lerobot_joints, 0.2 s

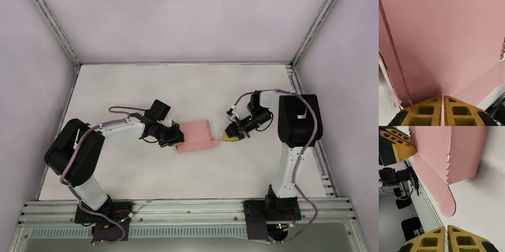R joints 3 120 74 -76 -57 -33, 267 -152 70, -35 82 -46, 9 -45 -89, 0. L joints -33 100 54 -18 31 -44, 265 23 52, 2 -64 -77, 4 -76 64, 0. Camera -112 -3 852, 49 -1 -87, -1 -100 0
{"right_j1.pos": 2.9, "right_j2.pos": 120.4, "right_j3.pos": 73.7, "right_j4.pos": -76.3, "right_j5.pos": -56.7, "right_j6.pos": -33.3, "right_grip.pos": 0, "left_j1.pos": -33.5, "left_j2.pos": 100.1, "left_j3.pos": 54.4, "left_j4.pos": -17.9, "left_j5.pos": 31.5, "left_j6.pos": -44.5, "left_grip.pos": 0}

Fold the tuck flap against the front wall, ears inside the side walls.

{"right_j1.pos": 3.8, "right_j2.pos": 115.2, "right_j3.pos": 72.3, "right_j4.pos": -71.6, "right_j5.pos": -54.5, "right_j6.pos": -44.4, "right_grip.pos": 0, "left_j1.pos": -33.5, "left_j2.pos": 100.2, "left_j3.pos": 54.5, "left_j4.pos": -17.2, "left_j5.pos": 31.1, "left_j6.pos": -44.5, "left_grip.pos": 0}
